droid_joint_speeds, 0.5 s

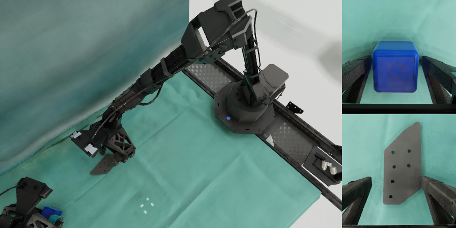R joints -29 24 16 41 31 -70, 169 -6 41, -12 51 -85, 98 17 -3, 55. L joints 31 0 55 -2 20 3, 148 223 20, 13 -22 -97, -87 -50 0, 56. Camera -112 -27 724, 34 -30 -89, -67 -74 -1

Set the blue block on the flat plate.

[0.00, 0.01, -0.02, -0.02, 0.01, 0.02, 0.00, 0.00, 0.00, 0.00, 0.00, 0.00, 0.00, 0.00]
